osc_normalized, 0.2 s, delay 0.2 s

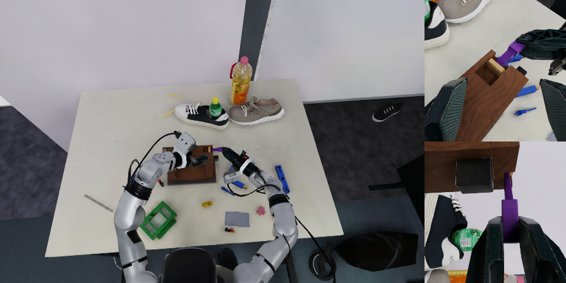R 433 -107 220, 69 72 0, 2 -3 100, 12. L 410 -21 263, 48 -70 -53, -75 -64 16, 59. Camera 36 -40 1035, 47 -3 -88, -5 -100 1

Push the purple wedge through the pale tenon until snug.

[-0.002, 0.033, 0.000, -0.002, 0.003, 0.004, 1.00, 0.000, 0.000, 0.000, 0.000, 0.000, 0.000, -0.47]
